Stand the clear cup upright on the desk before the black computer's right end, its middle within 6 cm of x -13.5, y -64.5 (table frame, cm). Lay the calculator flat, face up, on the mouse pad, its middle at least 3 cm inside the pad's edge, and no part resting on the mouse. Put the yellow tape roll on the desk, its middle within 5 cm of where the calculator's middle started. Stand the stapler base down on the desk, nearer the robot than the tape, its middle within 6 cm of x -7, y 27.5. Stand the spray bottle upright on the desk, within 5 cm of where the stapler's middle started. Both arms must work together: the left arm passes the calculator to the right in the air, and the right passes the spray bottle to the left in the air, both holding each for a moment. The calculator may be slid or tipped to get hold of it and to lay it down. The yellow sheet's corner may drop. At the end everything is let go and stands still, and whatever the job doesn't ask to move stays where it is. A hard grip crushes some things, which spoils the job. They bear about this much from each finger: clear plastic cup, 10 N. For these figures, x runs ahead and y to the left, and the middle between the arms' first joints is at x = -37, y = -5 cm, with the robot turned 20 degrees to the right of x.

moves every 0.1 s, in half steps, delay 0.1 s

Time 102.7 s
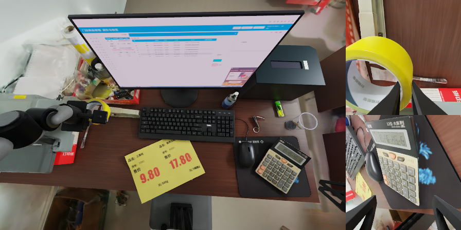C575 R629641223444569545553572456069e613534181 L417631276499600507494507400013e409531198

L512514405
L510526413504500502490
L503548430
L501564442
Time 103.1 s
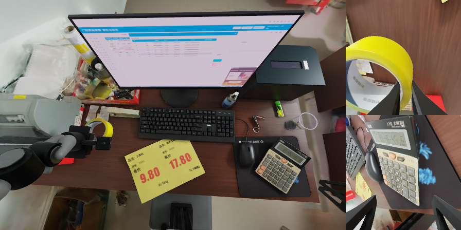C575 R629641223444569545553572456069e613534181 L421636258499600509494509401013e409527189

L498572454
L498576458
L497558476
L503542488
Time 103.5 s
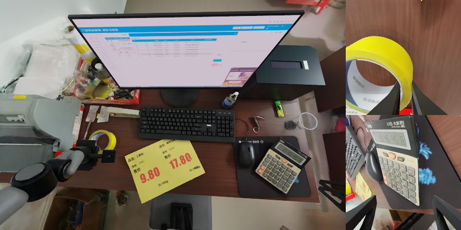C575 R629641223444569545553572456069e613534181 L419649249498600509496509400013e408530190

L506532498
L502528500
L502518502502500500528
L502510502502500500529
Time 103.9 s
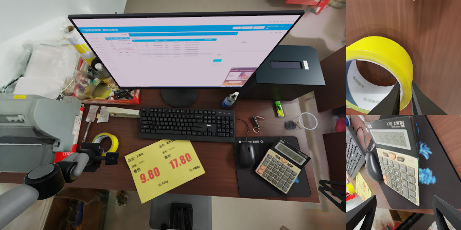C575 R629641223444569545553572456069e613534181 L420653249498600509496509400017e408533192

L502506504502502500523
L502504504502502500505
L502504504
L504504502
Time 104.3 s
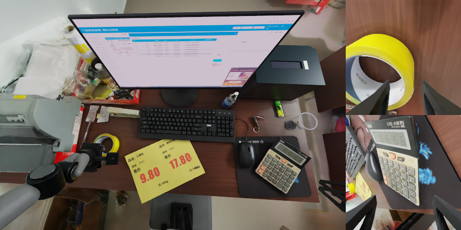C575 R629641223444569545553572456069e613534181 L419653249498600510496510401039e408533193

L504504502
hold
hold
hold
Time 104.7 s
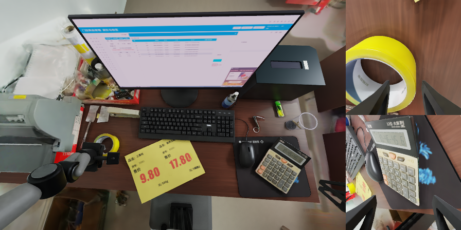C575 R629641223444569545553572456069e613534181 L420654249498599510495510401039e408533193

hold
L500476496
L500454494
L507440518
L510442544502500500500
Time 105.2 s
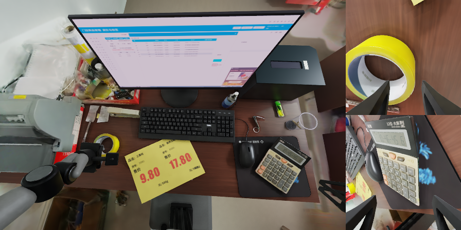C575 R629641223444569545553572456069e613534181 L420648250498599510495510401039e408531192

L522464585506502498500
L529484613508502498500
L535498623508502498500
L541506612504502496500
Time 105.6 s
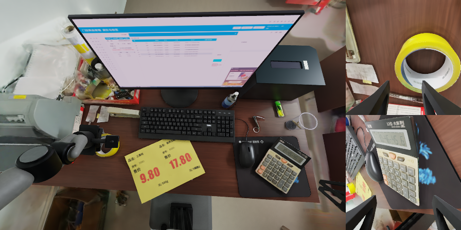C575 R629641223444569545553572456069e613534181 L424642271499598517493517402039e409533198

L537508606504502496500
L537506606504502496500
L532504581
L529504559502502496500
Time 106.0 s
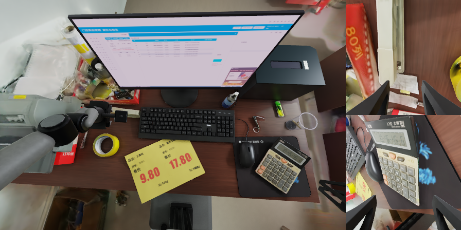C575 R629641223444569545553572456069e613534181 L429642293500598521494521402039e411541210

L519504527
L508504506
L504502498
hold
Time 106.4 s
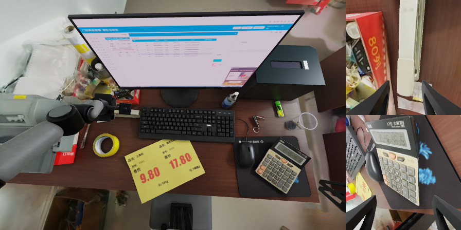C575 R629641223444569545553572456069e613534181 L431643296501598522493522403039e413544214

hold
hold
hold
hold
hold
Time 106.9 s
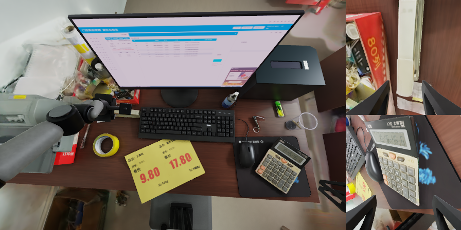C575 R629641223444569545553572456069e613534181 L432643296502598521493521403039e413544214

L504516502498500500500
L508532504496498498500
L508540502
L506540502
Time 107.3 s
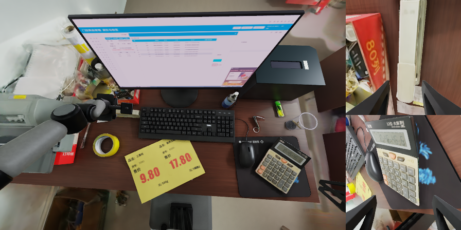C575 R629641223444569545553572456069e613534181 L432648297502598520494520402039e414547216

L502534506
L502532510
L504532510
L504534510
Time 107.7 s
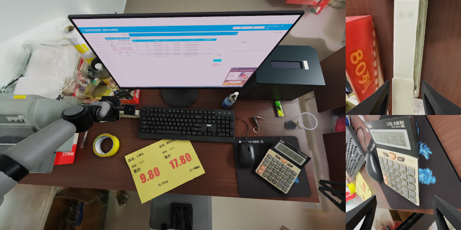C575 R629641223444569545553572456069e613534181 L432654298502598519494519402039e415552218

L504520506502500500461
L504506504502500500461
L500498504502500500475
L500498504502500500475
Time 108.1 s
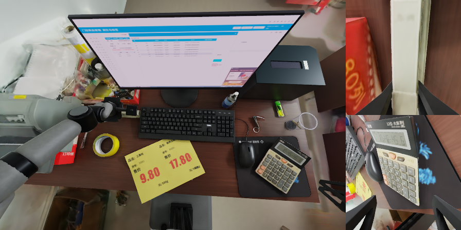C575 R629641223444569545553572456069e613534181 L433657298502598519494519402026e416554219

L500498504504500500475
L492494504
L482490503
L482478499
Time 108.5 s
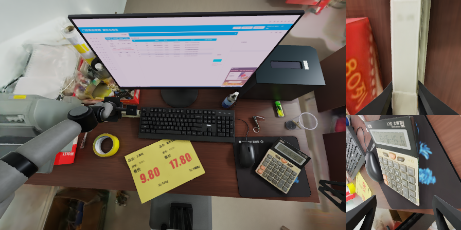C575 R629641223444569545553572456069e613534181 L433657298503598520493520402026e416553219

L480466497
L480442493
L485426489
L485428489
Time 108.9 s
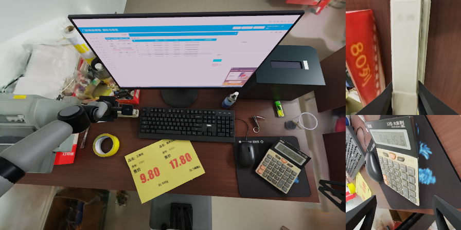C575 R629641223444569545553572456069e613534181 L431648297503598520493520402026e414549216

L481440489
L485468489
L490488492
L492498494
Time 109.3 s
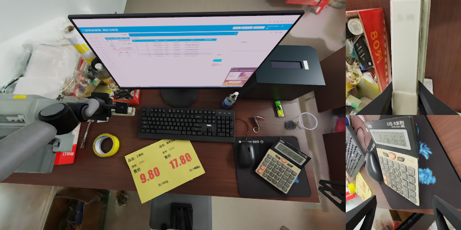C575 R629641223444569545553572456069e613534181 L429641296503598521492521403026e412543212

L494500494
L494498494
L494498496
L494498498
hold
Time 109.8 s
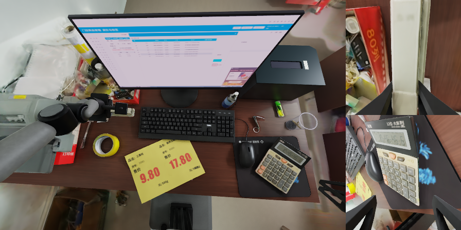C575 R629641223444569545553572456069e613534181 L429641296502598520493520402026e412542211

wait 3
R490498508506498496500 L499492478
R479496519512494491500 L498484456
R460488536521492485500 L489476424
R448484552529490479500 L476470409
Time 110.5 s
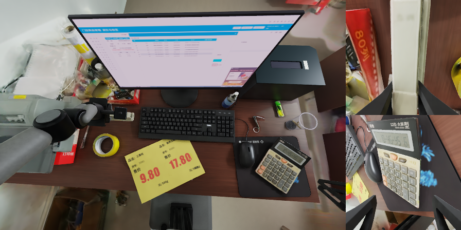C575 R626641226447570548560571463069e612531178 L429639286503598519492519402026e410537205

R435478565537488472500 L461476398500496502490
R429474575543486468500 L453484398
R417472580545484466500 L451492398500498500490
R415474580544482464500 L453498396
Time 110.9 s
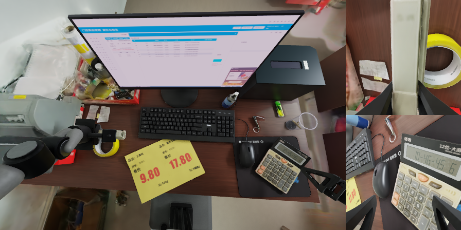C575 R611637241457565563577562489069e610527175 L421636264502599517495517402026e409528190

R413474578547482466500 L449498398500500502490
R411474580547482466500 L453498396500498500490
R401476580547480466500 L453498398
R400476582547480468500 L453498396500500500490
